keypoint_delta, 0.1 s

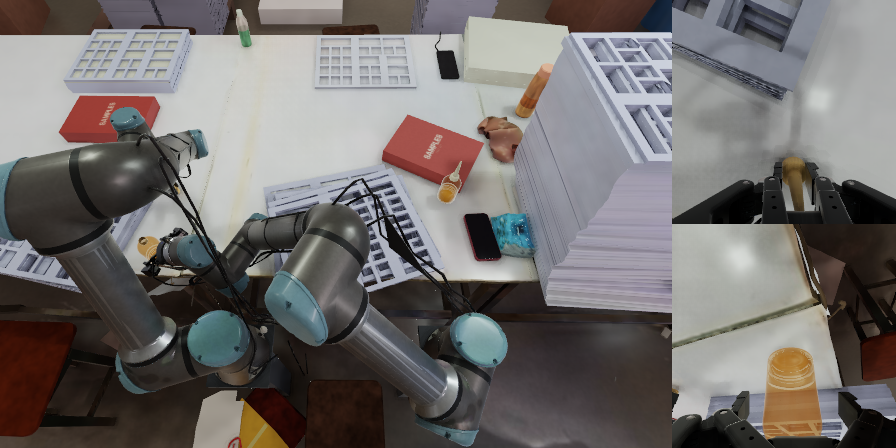R -527 916 447, -69 65 31, -42 0 -91, 87. L -554 956 701, 0 100 1, -21 -1 98, 26. Camera 984, -1 86 51, 100 1 0

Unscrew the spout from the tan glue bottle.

R516482493502500504498500496 L499503500497500520505500476
